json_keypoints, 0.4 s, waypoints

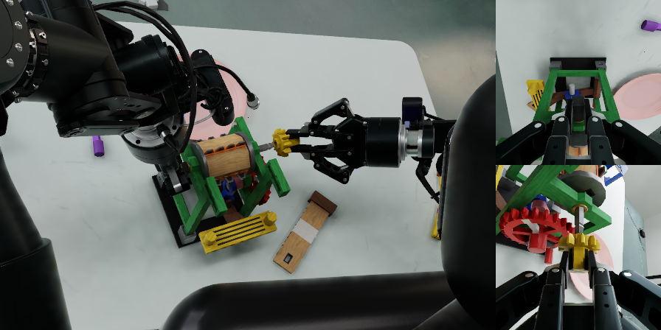R 390 -130 160, 31 80 -51, 68 19 70, 23. L 339 71 170, 7 -30 -95, 97 25 0, 16. Camera 3 203 857, 42 -30 -85, -15 -95 27
{"right": {"points": [353.4, -226.1, 221.3, 375.6, -133.7, 144.9, 404.7, -125.8, 174.9]}, "left": {"points": [330.1, 107.1, 284.6, 356.5, 75.6, 170.5, 321.5, 66.6, 170.5]}}

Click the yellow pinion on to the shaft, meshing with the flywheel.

{"right": {"points": [351.4, -217.2, 220.1, 378.4, -122.7, 149.8, 397.4, -117.7, 169.4]}, "left": {"points": [330.3, 105.9, 285.1, 348.7, 73.4, 170.6, 329.3, 68.4, 170.6]}}
